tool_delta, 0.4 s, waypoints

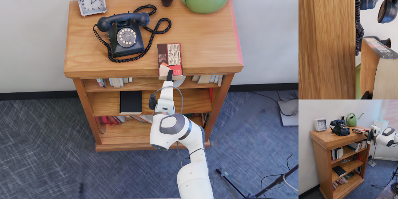R 91 1396 818, 15 1 99, 0 -100 1, 28. Camera 2061, 0 89 45, 100 0 0

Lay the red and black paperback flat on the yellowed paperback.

R496517365500500500472
